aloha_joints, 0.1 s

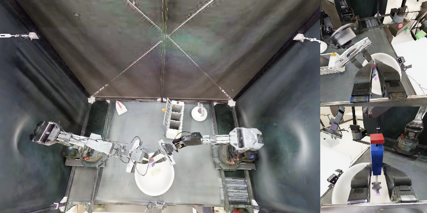R joints -5 4 29 113 38 -129, -70 47 229, -48 84 -25, 87 49 -1, 22. L joints -11 -22 25 3 31 -2, -81 57 329, -17 -82 -55, -98 21 0, 0. Camera -166 17 1135, 44 0 -90, 2 -100 1
[-0.197, -0.388, 0.442, 0.045, 0.549, -0.037, 0.00, -0.093, 0.071, 0.510, 1.974, 0.665, -2.245, 0.29]

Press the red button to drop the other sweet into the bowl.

[-0.189, -0.344, 0.487, 0.055, 0.485, -0.045, 0.00, -0.080, 0.075, 0.532, 1.979, 0.670, -2.259, 0.00]
